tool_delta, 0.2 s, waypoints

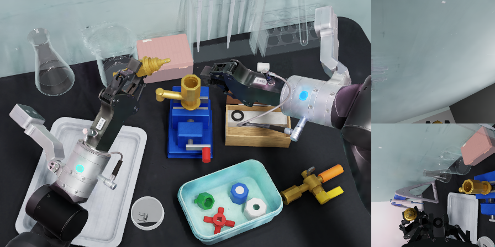R 43 590 454, -75 40 53, 45 89 -3, 16. L -75 578 457, 48 -49 72, -32 -87 -38, 24. Camera 852, 0 85 53, 100 0 0

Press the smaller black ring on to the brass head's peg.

R495488499506499504484 L500501500500500500486
